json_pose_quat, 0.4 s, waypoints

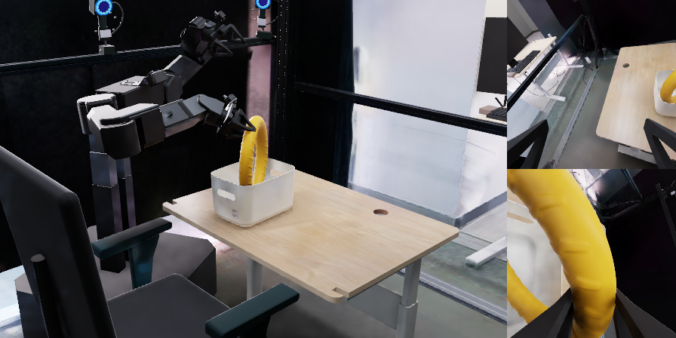R 474 -106 293, 81 35 -47, 58 -34 74, 35. L 267 301 484, 92 1 -40, -13 -94 -31, 99. Camera 1085 -1723 804, -33 88 -34, 94 35 0
{"right": {"position": [0.474, -0.106, 0.293], "rotation": [0.151, 0.653, 0.556, 0.491], "gripper": 0.035}, "left": {"position": [0.267, 0.301, 0.484], "rotation": [0.096, -0.824, 0.140, -0.541], "gripper": 0.099}}

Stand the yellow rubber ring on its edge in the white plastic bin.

{"right": {"position": [0.472, -0.105, 0.279], "rotation": [0.149, 0.654, 0.559, 0.488], "gripper": 0.000}}
